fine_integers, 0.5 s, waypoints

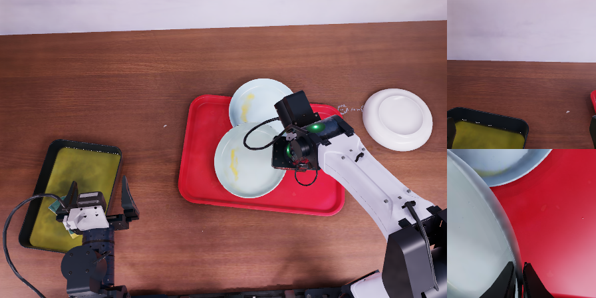R 314 -129 98, 20 7 -98, -10 -99 -9, 4. L 244 268 181, 99 8 -7, 8 -100 -1, 96. Camera 29 28 902, 37 -1 -93, -4 -100 0
31389,-12884,9778,-30432,1637,-2983,413,24448,26801,18148,-22552,-791,-20930,9560

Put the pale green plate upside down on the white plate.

32461,-13135,12076,-30196,1464,-3977,0,24447,26800,18160,-22540,-791,-20947,9560
